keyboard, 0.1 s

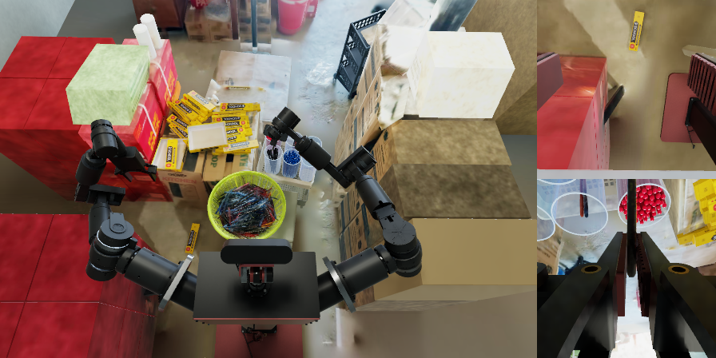R 69 1117 838, 8 80 60, -95 -12 29, 7. L -483 1086 574, -1 100 4, 100 1 3, 86. Camera 1442, 2 88 47, 100 -2 0

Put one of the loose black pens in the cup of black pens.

R> a6 f43 w4 e1 x7
